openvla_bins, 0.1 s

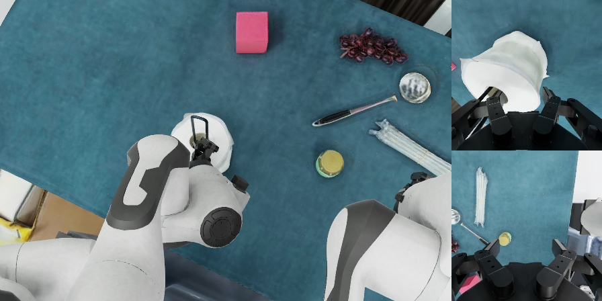R 283 115 937, -1 18 98, -41 90 -16, 85. L -77 19 1183, -21 -31 93, -52 84 16, 60. Camera 1254, 0 -19 -98

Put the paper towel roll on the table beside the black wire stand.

128 128 128 128 128 128 255 129 128 128 128 128 129 58
